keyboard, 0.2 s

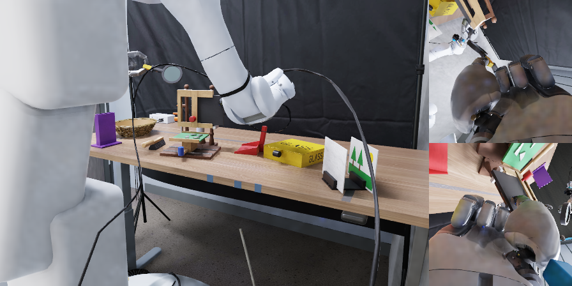R 18 141 1260, -79 59 15, -23 -6 -97, 0, tips -39 -163 226, -40 -174 232, -20 -146 137, 1 -147 132, 19 -153 122. L -260 7 1257, 95 30 9, 24 -89 39, 12, tips -30 159 229, -30 179 230, -8 146 136, 12 148 131, 31 154 121. Camera 336, 0 23 97, 100 -1 0

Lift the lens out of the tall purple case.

R> a6 w2 x1 L> x12
